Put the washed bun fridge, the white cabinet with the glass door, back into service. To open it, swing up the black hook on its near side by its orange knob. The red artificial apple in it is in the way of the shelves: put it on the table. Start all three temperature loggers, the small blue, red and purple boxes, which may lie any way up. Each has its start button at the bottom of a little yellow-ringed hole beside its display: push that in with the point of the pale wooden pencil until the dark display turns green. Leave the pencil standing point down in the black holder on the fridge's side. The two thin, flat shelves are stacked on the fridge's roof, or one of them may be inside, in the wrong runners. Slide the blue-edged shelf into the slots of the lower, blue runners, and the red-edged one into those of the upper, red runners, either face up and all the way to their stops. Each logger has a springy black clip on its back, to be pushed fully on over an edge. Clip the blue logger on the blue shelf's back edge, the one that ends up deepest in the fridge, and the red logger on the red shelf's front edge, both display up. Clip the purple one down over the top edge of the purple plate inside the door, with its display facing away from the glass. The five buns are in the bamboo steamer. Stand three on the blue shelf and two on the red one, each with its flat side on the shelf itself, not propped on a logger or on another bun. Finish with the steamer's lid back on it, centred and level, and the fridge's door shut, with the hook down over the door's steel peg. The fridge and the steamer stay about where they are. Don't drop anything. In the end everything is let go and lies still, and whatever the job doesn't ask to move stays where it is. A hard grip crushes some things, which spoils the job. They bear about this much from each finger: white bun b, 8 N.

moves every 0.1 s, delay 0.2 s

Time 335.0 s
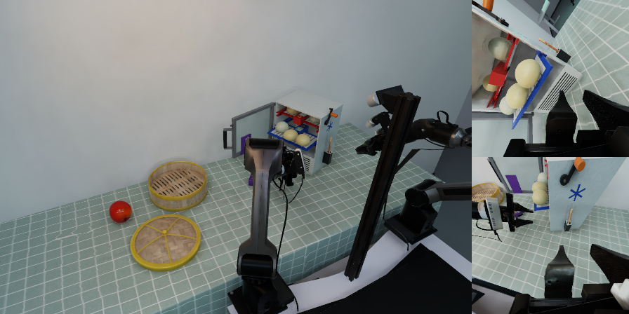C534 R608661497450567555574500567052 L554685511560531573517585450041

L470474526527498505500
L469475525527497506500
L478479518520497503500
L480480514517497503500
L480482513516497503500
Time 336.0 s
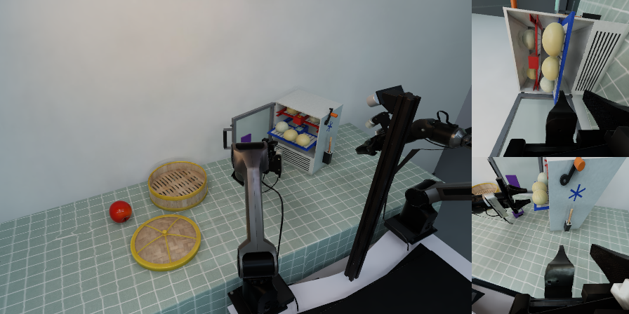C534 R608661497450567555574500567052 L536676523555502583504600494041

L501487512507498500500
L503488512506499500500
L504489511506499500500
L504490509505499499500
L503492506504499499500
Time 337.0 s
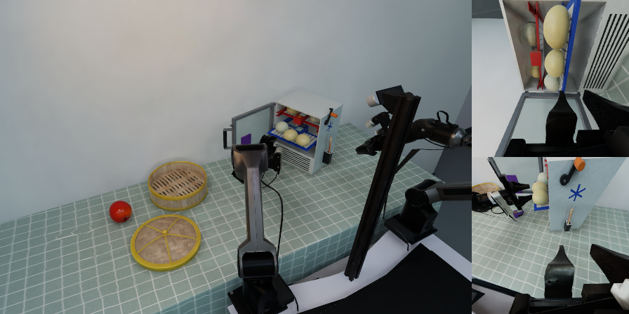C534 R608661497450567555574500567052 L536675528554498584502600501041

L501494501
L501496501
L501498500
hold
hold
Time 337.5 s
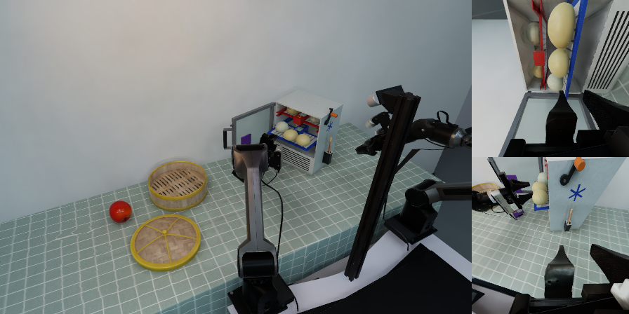C534 R608661497450567555574500567052 L537673529554496584503600503041

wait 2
L500501505
L499502511499499501500
L502501513
L504503513
L507504511
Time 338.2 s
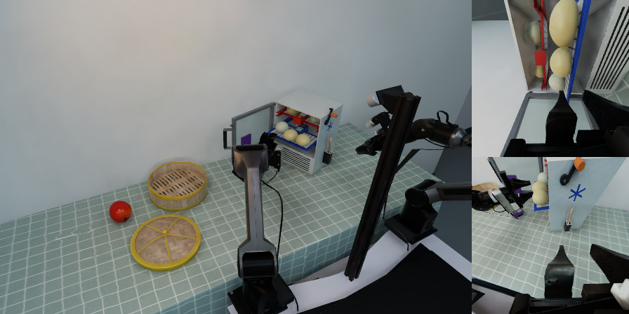C534 R608661497450567555574500567052 L537672531554494584503600505041

L507504511
L505502509
L503499508
L501500505
L500501504
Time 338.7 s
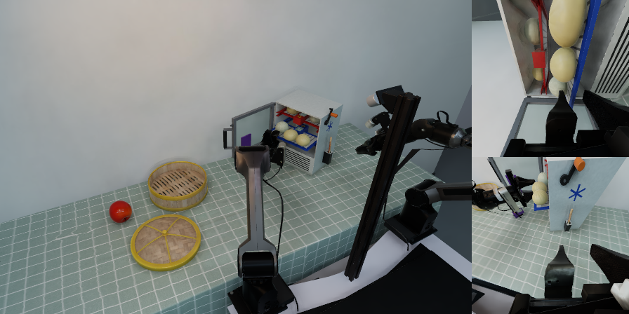C534 R608661497450567555574500567052 L540671534554495584502600505041

L499502503
L498502502
L498502502
L498502502
L499502502499500500460
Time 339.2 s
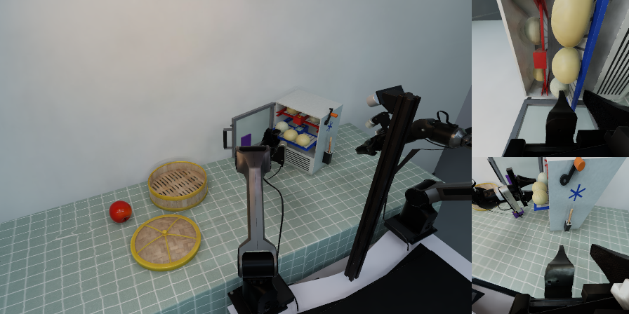C534 R608661497450567555574500567052 L540671535554495584502600504041

L499501501499500500460
L500500500500500500476
hold
hold
hold
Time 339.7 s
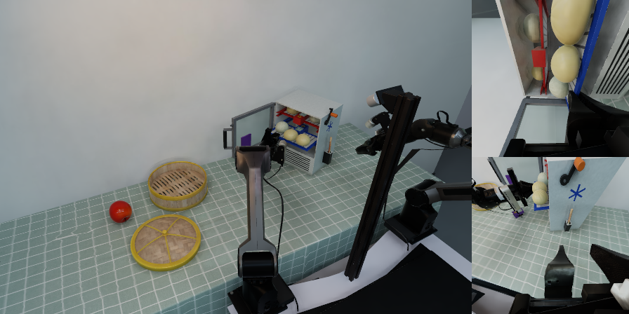C534 R608661497450567555574500567052 L540671535554496584503600503005

L503500503
L506499506499500501496
L509499509
L511498511498500502496
L511498511
L511498511498500502496
L512499511
L512499511
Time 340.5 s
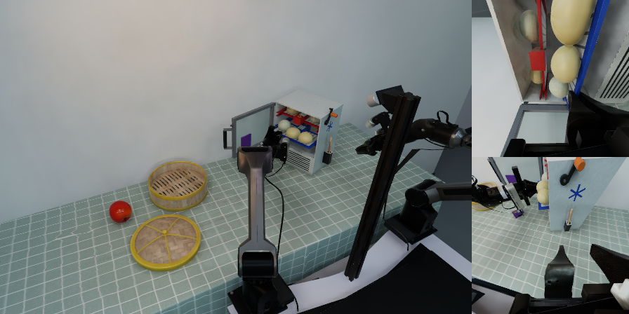C534 R608661497450567555574500567052 L544671539553499585501600501005

L512499511
L512499511
L512499512
L512499512
L512499511
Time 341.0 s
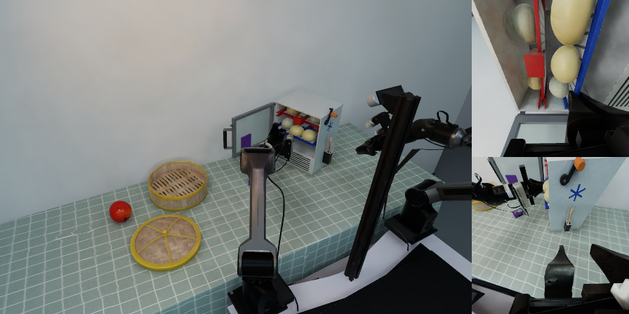C534 R608661497450567555574500567052 L548671544553500585500600500005

L511500510
L508500507
L507500506
L506500505
L506500505
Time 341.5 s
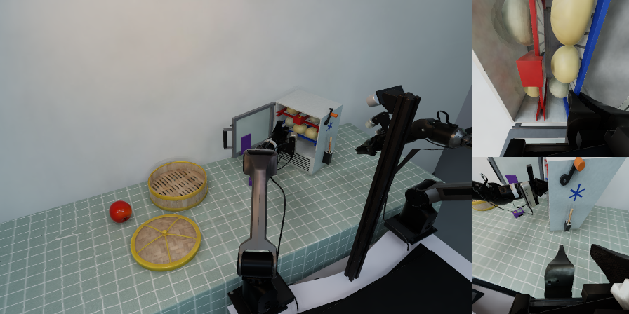C534 R608661497450567555574500567052 L551671548553500585500600500005

L506500505
L506500505
L506500504
L504500503
L503500502
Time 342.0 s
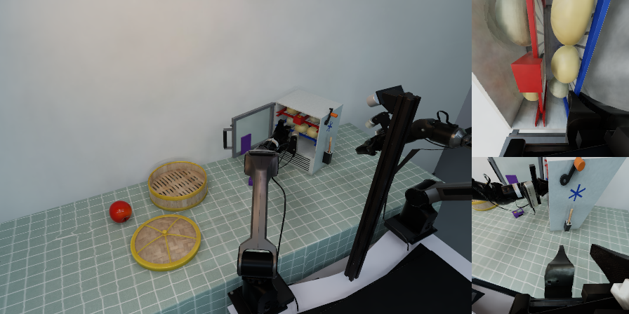C534 R608661497450567555574500567052 L553671550553500585500600500005

L502500501
L502500501
L502500501
L502500501
L502500501
L502500501
L502500501
L502500501
L502500501
L502500501
L502500501
L500500500
L498500500
L498500500
L498500500
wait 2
L499500500500500500530
L499500500500500500530
L499500500500500500521
hold
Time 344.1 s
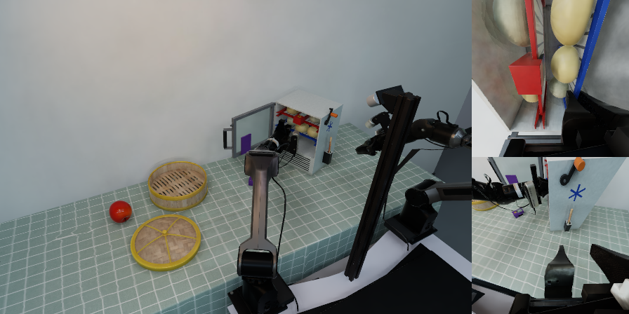C534 R608661497450567555574500567052 L553671550554500584500600500031

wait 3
L496499496
L492498491
L486498484
L481494479
L477490477499498497506
